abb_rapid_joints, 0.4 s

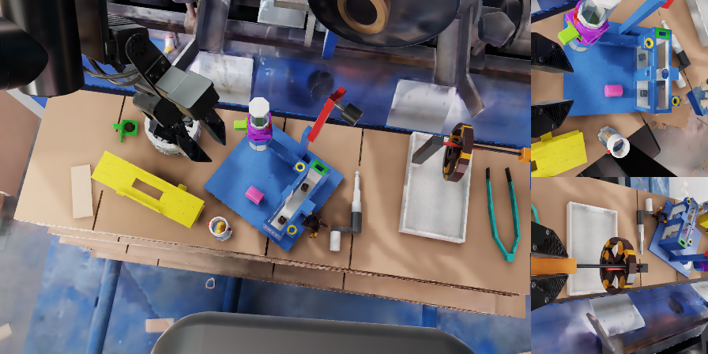R joints 90 -105 -67 -77 -40 -15 66, 422 -369 91, 2 59 -81, 100 -4 0, 19. L joints 81 128 54 -100 30 -1 -52, 372 153 37, -22 -41 -88, -88 48 0, 32. Camera 148 24 773, 25 4 -97, 16 -99 0
T_ROB_R: MoveAbsJ [90.3,-104.8,-67.4,-77.3,-40.3,-14.8,66.2], vmax, fine, tool0;
T_ROB_R: g_MoveTo 19.0;
T_ROB_L: MoveAbsJ [80.8,127.6,53.9,-99.6,30.1,-1.1,-52.4], vmax, fine, tool0;
T_ROB_L: g_MoveTo 32.2;

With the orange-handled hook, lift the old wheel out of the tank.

T_ROB_R: MoveAbsJ [87.0,-103.6,-66.8,-85.4,-33.0,-4.5,63.5], vmax, fine, tool0;
T_ROB_R: g_MoveTo 5.5;
T_ROB_L: g_MoveTo 32.6;
